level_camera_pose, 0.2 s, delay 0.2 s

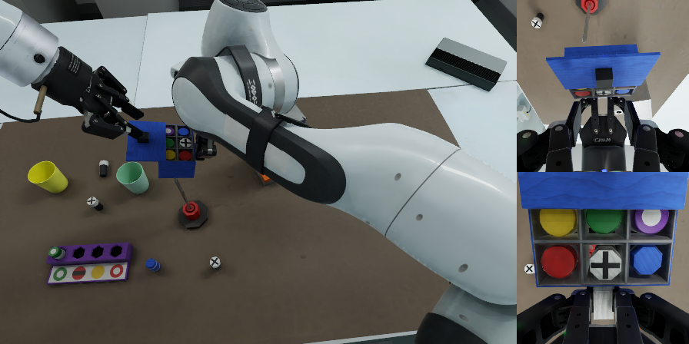R -136 542 375, -34 94 -9, -18 2 98, 19. L -234 422 360, 47 88 8, -18 0 98, 46. Camera 810, 0 86 51, 100 0 0
R466636344466594491482502598019 L441606340547588508482500598046

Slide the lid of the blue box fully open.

R466635344466594492482502598000 L442613340543590503481506598045
